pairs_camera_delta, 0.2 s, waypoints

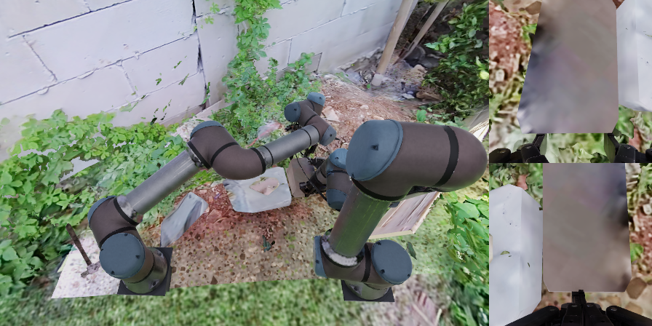R 269 132 1164, -19 49 85, 98 9 16, 0. L 256 -21 1306, -15 81 57, -97 -1 -23, 66. Camera 1123, -2 -54 -84

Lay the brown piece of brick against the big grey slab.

R: position x=-2 y=-5 z=+3 rotation rx=+0.8 ry=+0.0 rz=+0.1 | L: position x=+1 y=+7 z=-4 rotation rx=-0.5 ry=+0.1 rz=+0.1 grip=-1
